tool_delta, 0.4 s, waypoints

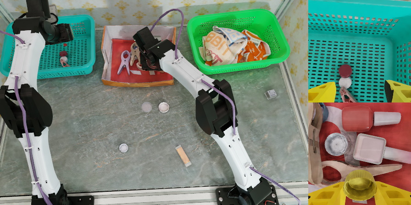R -12 809 520, -7 89 45, 100 5 5, 30. L -365 716 586, -9 82 56, 98 -4 21, 53. Camera 858, -1 92 39, 100 1 0

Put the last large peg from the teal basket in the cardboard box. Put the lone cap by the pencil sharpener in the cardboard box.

R501497505497501500493 L497479516500499501501
